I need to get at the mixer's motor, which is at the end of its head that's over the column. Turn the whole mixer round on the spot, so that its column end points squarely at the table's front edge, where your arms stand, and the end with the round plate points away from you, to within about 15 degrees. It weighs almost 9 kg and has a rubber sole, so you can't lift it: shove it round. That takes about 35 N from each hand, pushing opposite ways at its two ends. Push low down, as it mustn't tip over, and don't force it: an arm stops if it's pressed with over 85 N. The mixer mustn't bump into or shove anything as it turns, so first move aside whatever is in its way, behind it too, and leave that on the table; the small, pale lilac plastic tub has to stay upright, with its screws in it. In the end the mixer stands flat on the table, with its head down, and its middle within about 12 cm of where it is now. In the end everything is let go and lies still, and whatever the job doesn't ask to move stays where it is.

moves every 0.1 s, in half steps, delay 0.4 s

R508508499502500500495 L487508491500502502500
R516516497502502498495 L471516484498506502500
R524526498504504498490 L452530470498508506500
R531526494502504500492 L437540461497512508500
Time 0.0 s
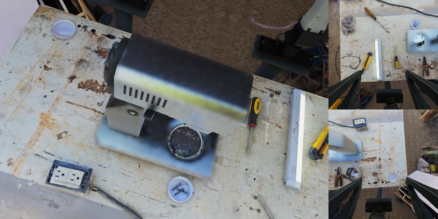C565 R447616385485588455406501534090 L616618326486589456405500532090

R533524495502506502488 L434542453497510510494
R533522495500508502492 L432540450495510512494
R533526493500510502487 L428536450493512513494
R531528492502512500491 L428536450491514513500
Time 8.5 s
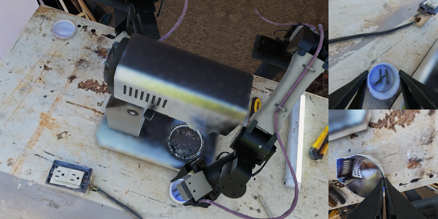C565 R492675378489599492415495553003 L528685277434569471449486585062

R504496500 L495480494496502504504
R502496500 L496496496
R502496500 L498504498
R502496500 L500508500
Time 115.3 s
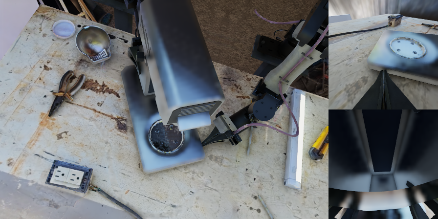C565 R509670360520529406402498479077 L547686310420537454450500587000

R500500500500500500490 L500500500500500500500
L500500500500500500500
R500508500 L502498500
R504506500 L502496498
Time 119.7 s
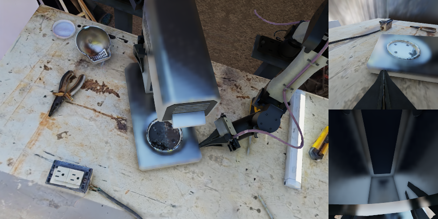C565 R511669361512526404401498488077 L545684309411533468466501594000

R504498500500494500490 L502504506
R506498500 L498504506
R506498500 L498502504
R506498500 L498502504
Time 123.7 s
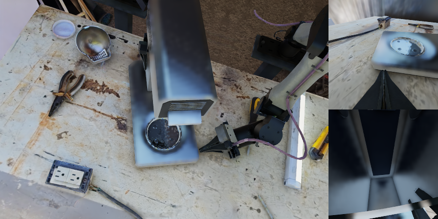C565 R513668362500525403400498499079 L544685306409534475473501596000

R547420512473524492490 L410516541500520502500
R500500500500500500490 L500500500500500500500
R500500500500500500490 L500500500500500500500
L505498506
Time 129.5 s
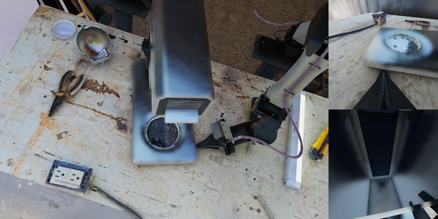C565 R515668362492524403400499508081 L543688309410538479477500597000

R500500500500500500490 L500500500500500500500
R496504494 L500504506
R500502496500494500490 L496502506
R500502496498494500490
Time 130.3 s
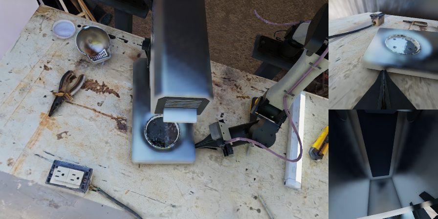C565 R516668363489523403401498511081 L542688309409539482480498598000

R512480495492498497490 L476506500498506500500
R522458496484500495490 L454510498496510502500
R530438496477502490490 L436518517498516500500
R534418497469504485490 L417526537500520500500
R536412503467516487490 L415524537498520500500
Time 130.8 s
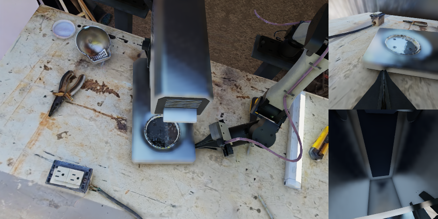C565 R516668363489523403401498511081 L542688310409538482480498598000

R500500500500500500490 L500500500500500500500
L500500500500500500500
R498504494 L502498504
R502504496 L504500502
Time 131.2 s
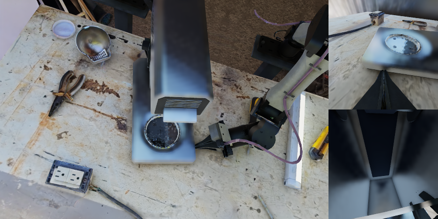C565 R516668363489523403401498511081 L542688309409539484481497598000

R502504496 L504500502
R502504496 L504500502
R502504496 L504500500
R502504496
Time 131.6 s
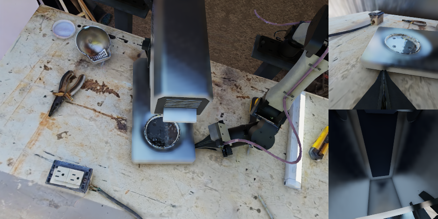C565 R516668363489523403401498511081 L542689310409539484482497598000

R502504496
R504504496
R512482497492498497490 L480500498498502502500
R520462496484500495490 L460502497494506502500
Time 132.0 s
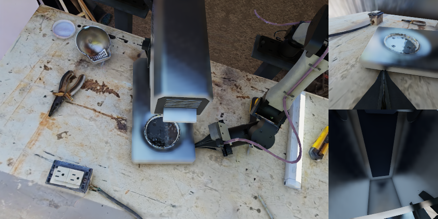C565 R516668363489523403401498511081 L541688310409539485483498598000

R528442496477500492490 L445510514496510502500
R532422497471504488490 L425520532498516500500
R536416503469516489490 L423518532496516500500
R537410511467526489490 L421518530496516500500
R541404515467538491490 L417518529496514500500
R500500500500500500490 L500500500500500500500
L500500500500500500500
R500504496500494500490
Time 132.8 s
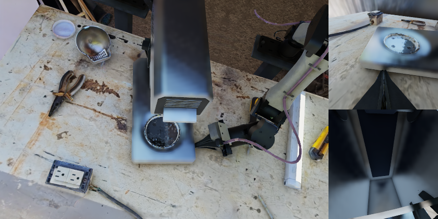C565 R516668363488523403401498512081 L541688310409539485483497598000

R500504496500494500490 L502500496
R502504496 L497496482498498502500
R504504496500496500490 L495492465494498502500
R504504496 L491490459494498504500
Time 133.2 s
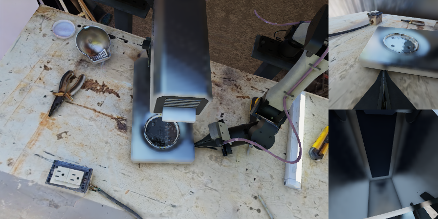C565 R516668363485523404401498515082 L542688311409539486483497599000

R504504496 L493492457494498502500
R514484497492498497490 L479504482496502502500
R522464498486500497490 L463516507500508500500
R528446498478500494490 L445526532502514498500
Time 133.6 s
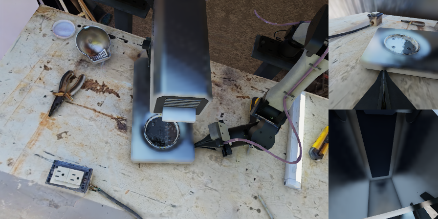C565 R516668363485523404401498515082 L541687309409538485483498599000

R532428499473504490490 L426532550502520498500
R536420507471516492490 L420532550502520498500
R539412513468526493490 L414530547502518498500
R543406519466538495490 L406528549502518500500
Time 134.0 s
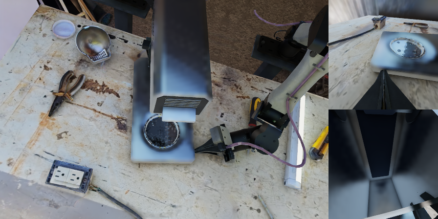C565 R516668363485523404401498515082 L541685305409537483482501598000

R500500500500500500490 L500500500500500500500
R500500500500500500490 L500500500500500500500
hold
L500498496
R514480499494502500490 L478502504498506502500
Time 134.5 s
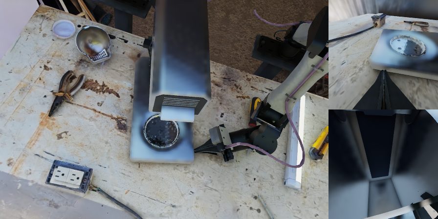C565 R517668363482522404402499518083 L542687306409538483482500598000

R524458496486506497490 L455504510498512502500
R533438495481506492490 L435510529498518502500
R539418491475510490490 L424520546500522500500
R538410497472522494490 L418518546500522502500
R540402503472534498490 L414518543500520502500
R539396511470546502490 L408518545500520502500
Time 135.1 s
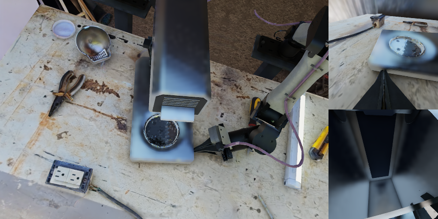C565 R517668363482522404402499518083 L541686306409538484483500599000

R500500500500500500490 L500500500500500500500
R500500500 L500500500500500500500
R502506496498494500490 L500498496
R502506496 L502498494
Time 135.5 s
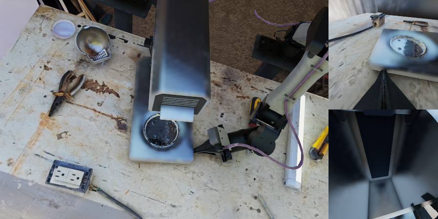C565 R518668363479522405402499521084 L540687306409539485483499599000

R516486495494498498490 L478500502498508502500
R531468494488504497490 L455502508496518504500
R537450493484504495490 L438508525498522504500
R541430491479508492490 L420518546500526502500
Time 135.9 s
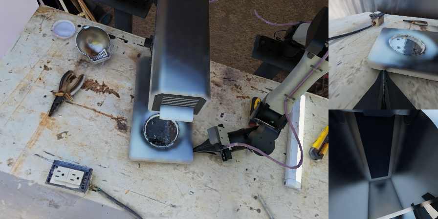C565 R518667363477521405403498523084 L541688307409539485483499599000

R541432491479508492490 L422518548498524504500
R542422497476520496490 L418516548498524504500
R500500500500500500490 L500500500500500500500
L500500500500500500500
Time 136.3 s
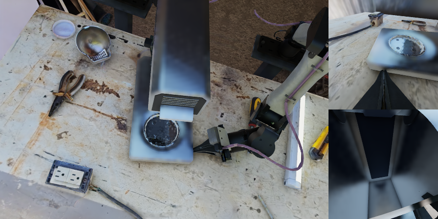C565 R518667363477521405403498523084 L540687306409539487486498599000

R500506496 L498502504
R504506498 L496502504
R514486495494498500490 L475502510498506502500
R523468494488500497490 L457504515496512506500
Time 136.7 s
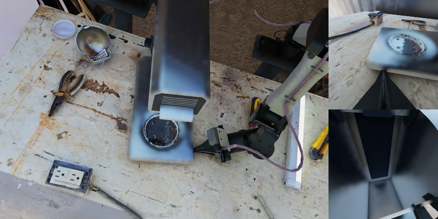C565 R518667363476521405403498525085 L540688306409540488486498599000

R531450492484500495490 L437510535496518506500
R537432491479504492490 L417516556498524504500
R537432491479504492490 L417516556498524504500
R536422497476516498490 L415516553498524504500
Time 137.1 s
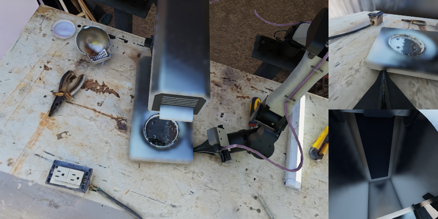C565 R518667363476521405403498524085 L540688306409540488486498599000

R536412503474526502490 L409516553498524504500
R537402509473538508490 L403516554498524504500
R500500500500500500490 L500500500500500500500
R500500500500500500490
R498506494 L508502503
R500506496 L506502504
R500506496 L506500502
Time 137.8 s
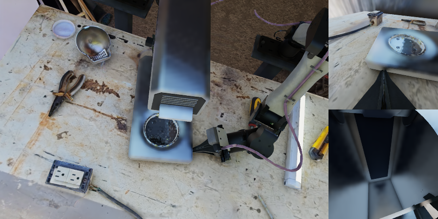C565 R519667363471520406404498529086 L540688306409540488486498599000

R500506496
R500506496
R500506496
R500506496
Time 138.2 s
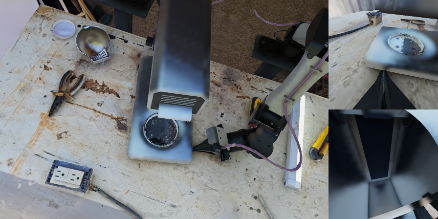C565 R519667363472520406404498528086 L540688307409540489487498599000

R500506496
R515488493496502500490 L480500502498508502500
R529470490492506499490 L457502507496518506500
R537454489488506497490 L440510525498522504500
R541438485484508497490 L424518546498526504500
R541436485482508497490 L424518550498524504500
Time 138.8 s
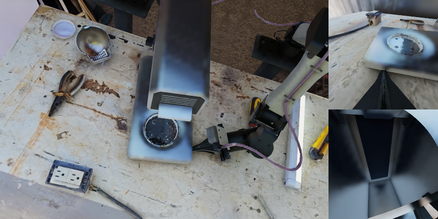C565 R519667363472520406404498528086 L540688308409540490488498599000

R541424489480518502490 L422516550498524504500
R543414495477530508490 L418516550498524504500
R544402500477538514490 L414516551498522504500
R542392505474544518490 L411518553498522504500
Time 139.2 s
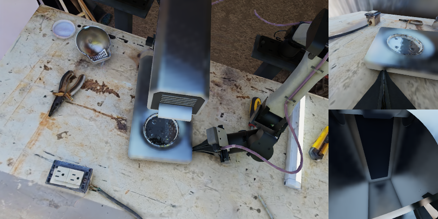C565 R519667363472520406404499529086 L540688307409540492490497599000

R536390505474538520490 L413518555498522504500
R500500500500500500490 L500500500500500500500
R500500500 L500500500500500500500
R498508496 L506502504
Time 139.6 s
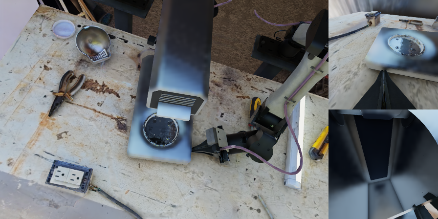C565 R521667364465520408406498535088 L539688307409540492490498600000

R502506498 L504502506
R502506498 L504502504
R502506498
R502506498
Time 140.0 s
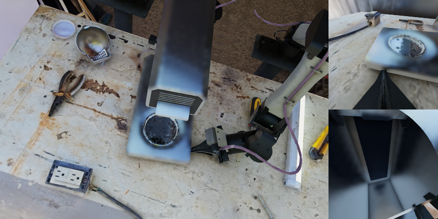C565 R521667364463520409407498537088 L539688307409540492491498600000

R502506498
R510506499500488500490 L510492499
R518506501498478500490 L520480498
R526506502500470500514 L537464495
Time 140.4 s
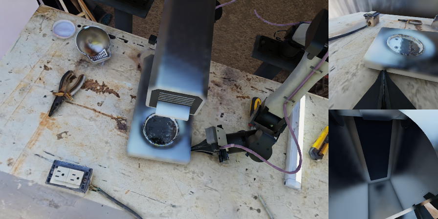C565 R521667364463519409407498537088 L539688307408539493492498600000

R534506503500466502500 L549454492
R535506515502470500500 L553452492
R532506527504476500500 L554454496
R530504549504480500500 L552460502506502496500
R535500569504482500500 L554462504508504497500
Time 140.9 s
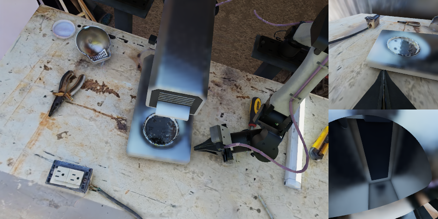C565 R522666364468518407406499533087 L542683307408539492491499600000

R536498579506484500500 L536480507508504497500
R532496575504486500500 L519496508508504497500
R529502567506486500500 L504506506506504498500
R524508548508486501500 L498504502
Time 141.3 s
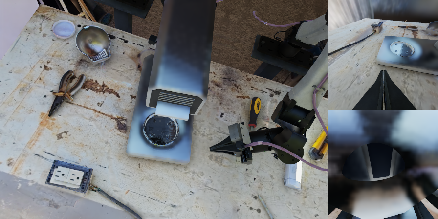C565 R523666366472517406404499528089 L550673304408538491490501600000

R523508540508488501500 L496502500
R507508533506494502500 L496500498
R501508532506496504500 L496500496
R497506534505496506500 L496502498
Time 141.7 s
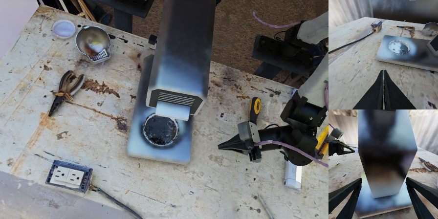C565 R527664376474516405403499526090 L554671305408540492491499600000

R496502530504498506500 L498506500
R494500530502498506500 L500510502
R494500530502498506500 L500510502
R492500525501498508500 L500510500
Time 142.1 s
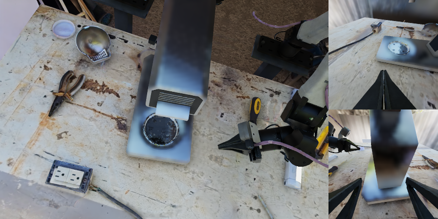C565 R530665380478519404403501522090 L554670304408539493492499600000

R490500519502500506500 L500508500
R489500513502500506500 L502508500
R491500511501498508500 L500508500
R491500511501498508500 L500506500
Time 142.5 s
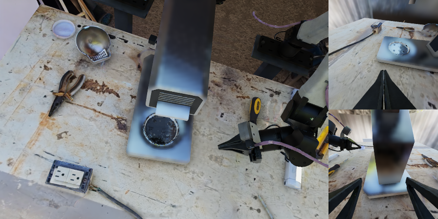C565 R531665383479519404402501522090 L554670304408539493492499600000

R491498511501498508500
R491500509502498506500
R494500505
R494504504
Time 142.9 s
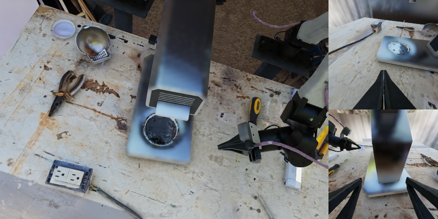C565 R531665384478519404403501523090 L554671305408539493492498600000

R494506504
R496504502
hold
hold
